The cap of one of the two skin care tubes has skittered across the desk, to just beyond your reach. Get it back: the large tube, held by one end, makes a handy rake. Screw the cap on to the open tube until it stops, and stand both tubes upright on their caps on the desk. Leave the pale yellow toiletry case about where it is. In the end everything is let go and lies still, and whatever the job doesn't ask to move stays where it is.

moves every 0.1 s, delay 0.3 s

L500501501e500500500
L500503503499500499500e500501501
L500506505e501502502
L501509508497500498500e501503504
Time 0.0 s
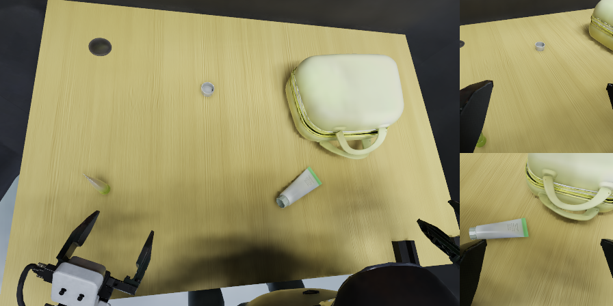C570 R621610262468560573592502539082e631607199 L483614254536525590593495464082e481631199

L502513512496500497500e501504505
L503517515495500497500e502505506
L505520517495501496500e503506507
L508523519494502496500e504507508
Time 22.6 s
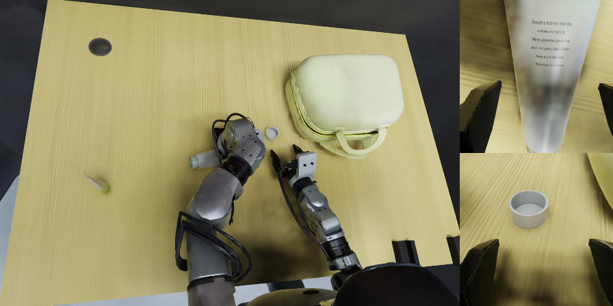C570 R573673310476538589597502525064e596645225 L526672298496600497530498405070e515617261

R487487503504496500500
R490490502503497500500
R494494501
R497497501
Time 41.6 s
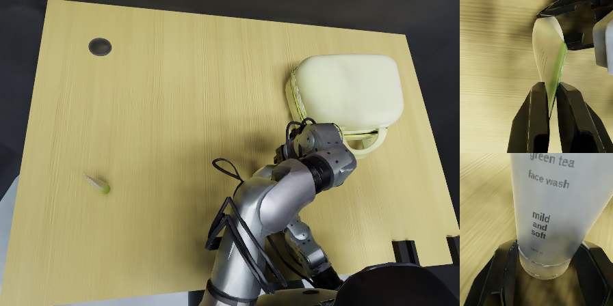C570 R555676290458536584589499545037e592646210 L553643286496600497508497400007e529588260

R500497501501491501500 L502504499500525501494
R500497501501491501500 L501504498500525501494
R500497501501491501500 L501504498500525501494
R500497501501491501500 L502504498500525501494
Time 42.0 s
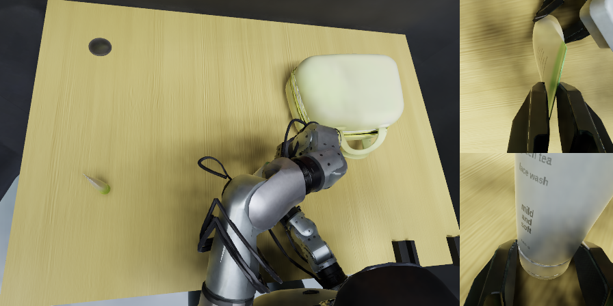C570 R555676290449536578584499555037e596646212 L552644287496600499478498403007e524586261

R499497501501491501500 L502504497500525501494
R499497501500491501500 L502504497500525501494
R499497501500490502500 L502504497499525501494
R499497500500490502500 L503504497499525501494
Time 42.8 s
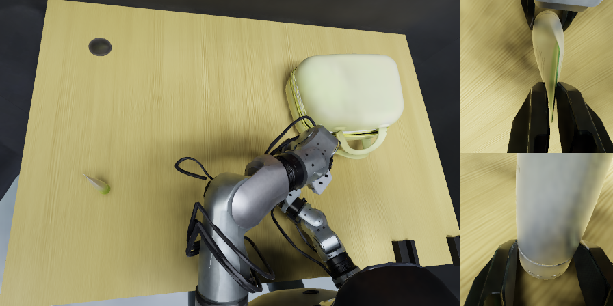C570 R555676290435536567571499570037e601645217 L551644289495600502432498426007e519585261

R499497500500490502500 L505504494498526500493
R499497501500491502500 L505504494498526500493
R500497501500491501500 L504504494498526500493
R500497501500490501500 L504504494498526500493
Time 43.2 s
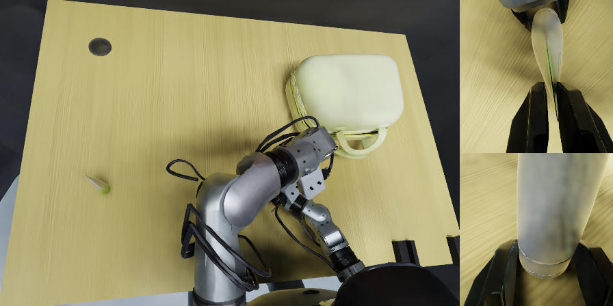C570 R554676290427536558562499578037e602644221 L551643290495600504413498450008e517586261

R500497501500490501500 L505504493497527500492
R500497500501490501500 L505504493497527500492
R501497500501490501500 L505504493497527500491
R501497500501490501500 L506504493498527500491
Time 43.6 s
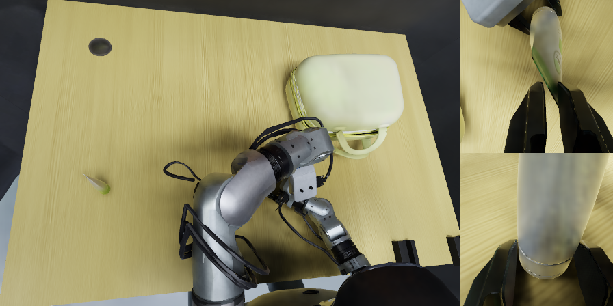C570 R554676290422535551555500584037e603643224 L551643291495600505404497472010e516587262

R501497501500490501500 L506504493498527499491
R501497501500491501500 L506504493497526499491
R501497501500491501500 L506504492497526499491
R501497500500491501500 L506504492497526499491
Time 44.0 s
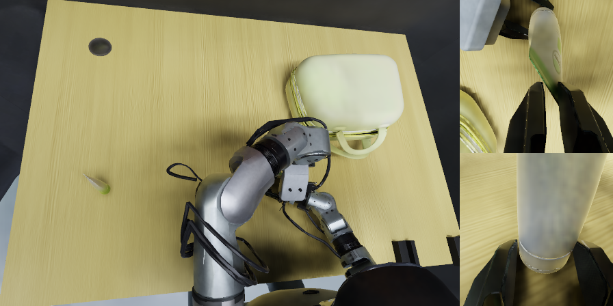C570 R553676290416535542544500590037e603642228 L551643292495600506400495500010e517589262

R501497500500490501500 L506504491497526499491
R501496500500494501500 L506504492496517498491
R501496500500497501500 L506504492496510498491
R500496501 L506504491496505498491
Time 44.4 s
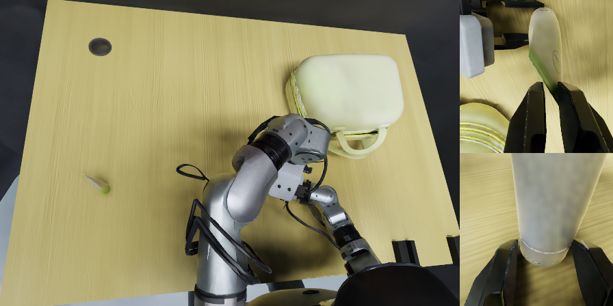C570 R553676290412535533535500594036e603641232 L551643293496600508404494528010e519590262

R500496501 L506504492497503498491
R500496502 L507504491497503498491
R500496502 L507504492497502498491
R500497502 L507504492497502498491
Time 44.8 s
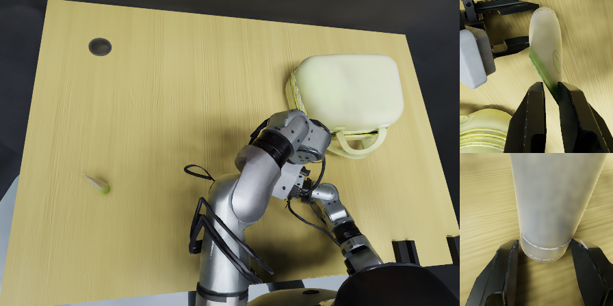C570 R553676290411535530532500595035e602640234 L551643293496600508407494537010e521591263

R500497502 L507504493496502498491
R500497502 L507504493496502498491
R500497502 L506504493496501498491
R500497502 L506505492497501498491
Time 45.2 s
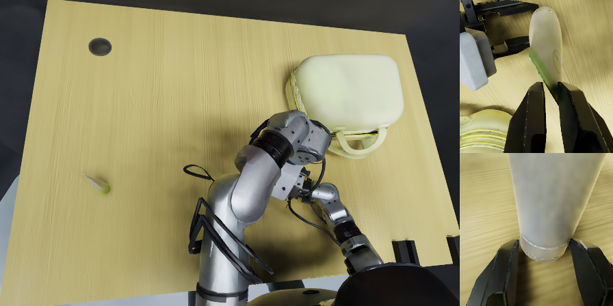C570 R553676290411535529531501595035e602640234 L551643293496600508408494538010e521591263

R500498502 L506505492497501498491
R500498502 L506504493497502498491
R500498502 L505504494497502498491
R500498502 L505504494497502498491
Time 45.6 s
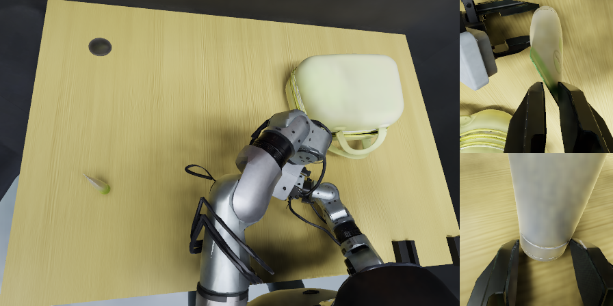C570 R553676289411535528530501595034e602640234 L552643293497600508407494537010e521591263

R500498502 L505504493497502499491
R500498502 L505504493497502499491
R500498502 L505504493497502499491
R500498502 L505504493497502499491
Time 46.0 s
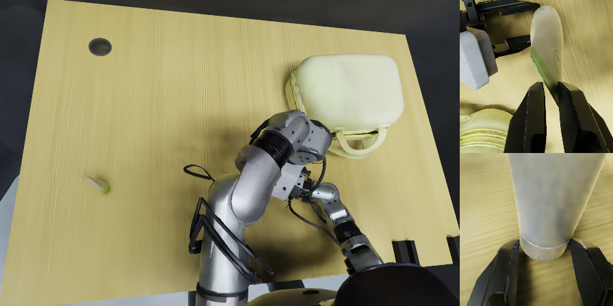C570 R553676289411535528530501595034e602640234 L552643293497600508407494538010e521591263

R500499501 L505504494497502498491
L504504494497502498491
L504504494497502499491
L505504493497502499491
R499499500501500501514 L502503495497502499491
R499499500500500501514 L500503496497501499491
R502506499497500498508 L499502497497502499492
R506513496495501496500 L498502498497501499492
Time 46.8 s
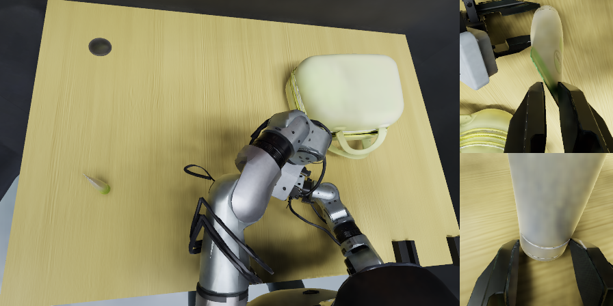C570 R553675290410533528530500595037e602640234 L552643293497600508408494538010e521591263

R504511496496504497500 L497502498
R502508496497506498500 L496501498
R499504498499507499500 L496501498
R497502500500511499500 L497501498499501500518
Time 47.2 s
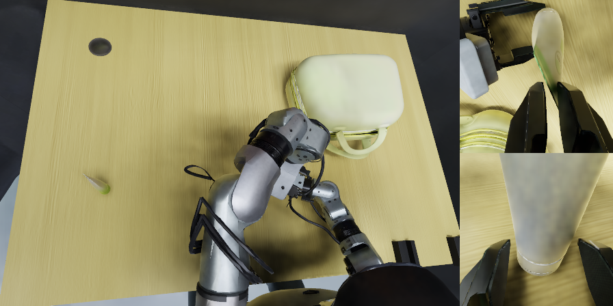C570 R552673290410532529531499595047e602640234 L551643293498600506408496539009e521591263

R497502500500516499500 L498501497499501501518
R497501499500513499500 L499501498500501501513
R496499501500514499500 L500500498
R497501502500516499500 L500501498
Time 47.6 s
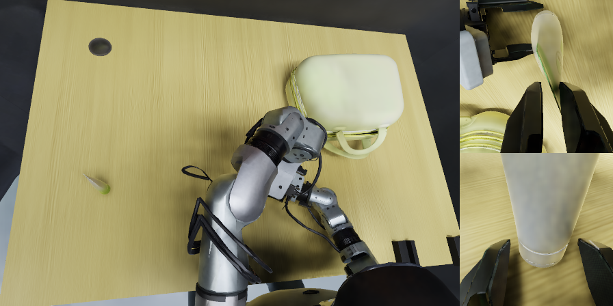C570 R553675290414533540542501591047e603642230 L550644292499600505408497539018e520592263

R497501500500512499500
R498501501500513499500 L501501499
R497502501500516499500 L501502499
R497503500499513499500 L500502499
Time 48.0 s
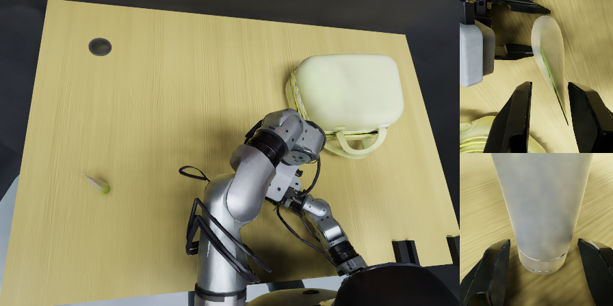C570 R552675290423533555559502581047e601644222 L550644292498600505408496540025e520592263

R497501500500513498500 L500500499500500499475
R498502499500516499500 L501499500500500499475
R498503497500512499500 L501499500500500499488
R498501497500505499500 L501499500500501500488
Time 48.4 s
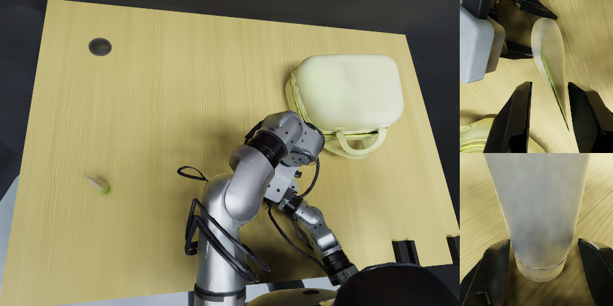C570 R552675292434533568572501569047e598645218 L550645291498600505408496540019e519592263

R497501497500500499460 L501499500500500500488
R497502496499499499460
R498503496500499499464
R498503496500499499464
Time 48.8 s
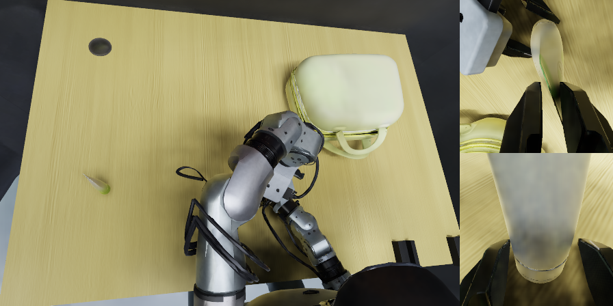C570 R552675292444533576581501559042e595646215 L550645291498600505408497540013e519592263

R498502497500499499464
R498503497
R498503497499497499490
R499502498499493499490
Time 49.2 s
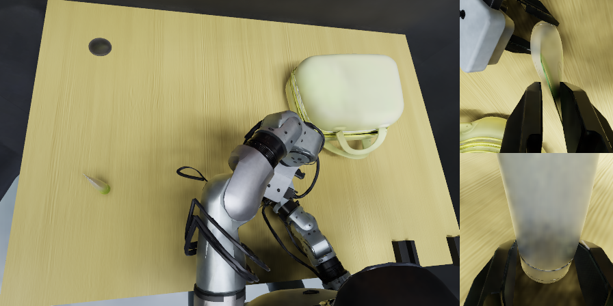C570 R552675292444533576581501559037e595646215 L550645291499600504408497539013e519592263

R499502498499488499490
R498502498499482500490
R498501497499479501490
R498501496498478501490
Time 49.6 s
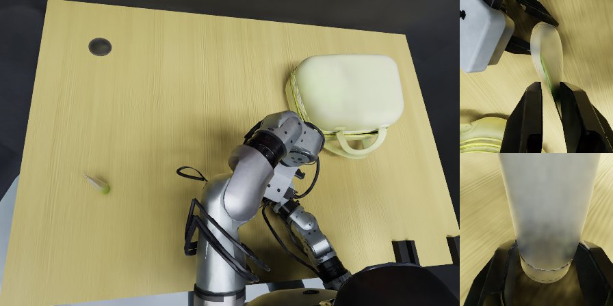C570 R552675292442533575579499561037e596646216 L550645291499600504408497539013e519592263

R499501496498478501490
R499501496498478501490
R499501496498478501490
R499501496498479501490
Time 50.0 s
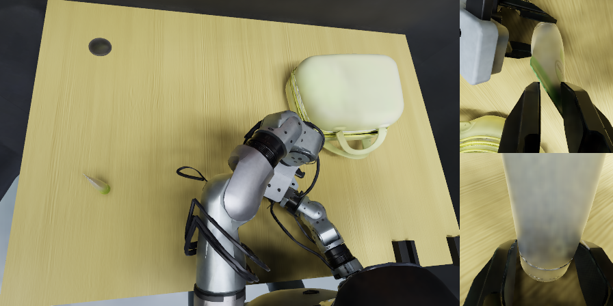C570 R551675292427534559562498578037e600644223 L550645292499600505408497538014e519592263

R500501496499478501490
R500501496499486501490
R501501497498494501490 L502500499
R501499498 L502500499
